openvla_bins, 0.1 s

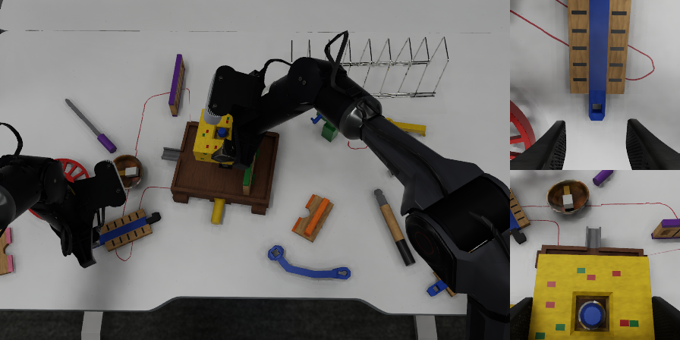R -52 -62 806, -60 23 77, 15 -91 39, 81. L -283 102 823, 1 42 91, 42 82 -38, 42. Camera 853, -1 -42 -91

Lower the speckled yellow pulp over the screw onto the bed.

128 129 130 128 128 128 102 128 128 128 128 128 128 105
